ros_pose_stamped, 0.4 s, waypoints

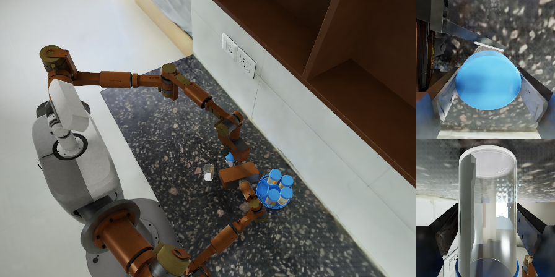R 490 -68 44, 24 89 -39, -97 25 0, 42. L 490 -68 87, 0 0 -100, -5 100 0, 46. Camera 73 -543 1185, 29 46 -84, 85 -52 0
right_pose: {position: {x: 0.4902, y: -0.0683, z: 0.0437}, orientation: {x: -0.509, y: 0.659, z: 0.337, w: 0.440}}
right_gripper: {position: 0.0423}
left_pose: {position: {x: 0.4899, y: -0.0682, z: 0.0869}, orientation: {x: 0.026, y: -1.000, z: -0.002, w: 0.001}}
left_gripper: {position: 0.0464}

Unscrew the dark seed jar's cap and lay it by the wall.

right_pose: {position: {x: 0.4912, y: -0.0685, z: 0.0436}, orientation: {x: -0.508, y: 0.660, z: 0.337, w: 0.440}}
right_gripper: {position: 0.0002}
left_pose: {position: {x: 0.4897, y: -0.0690, z: 0.0876}, orientation: {x: 0.357, y: -0.934, z: -0.001, w: 0.002}}
left_gripper: {position: 0.0003}
